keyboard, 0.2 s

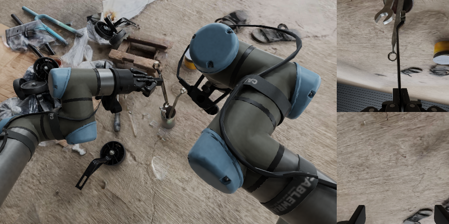R 184 525 337, 36 88 31, -65 0 76, 88. L -34 605 417, 76 53 37, -54 21 82, 6. Camera 895, 0 89 45, 100 0 0

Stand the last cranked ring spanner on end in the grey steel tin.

L> f13 e1 x6
